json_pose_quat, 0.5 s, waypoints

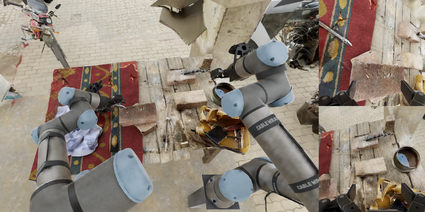R 437 -282 385, 46 14 -88, 0 -99 -16, 87. L 412 228 187, 35 -51 -78, 20 -78 60, 88. Camera -106 16 990, 54 -1 -84, 0 -100 1
{"right": {"position": [0.437, -0.282, 0.385], "rotation": [0.077, -0.969, 0.016, -0.235], "gripper": 0.087}, "left": {"position": [0.412, 0.228, 0.187], "rotation": [0.297, 0.932, 0.154, 0.140], "gripper": 0.088}}

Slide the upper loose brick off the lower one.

{"right": {"position": [0.482, -0.070, 0.265], "rotation": [0.237, -0.958, 0.003, -0.161]}}
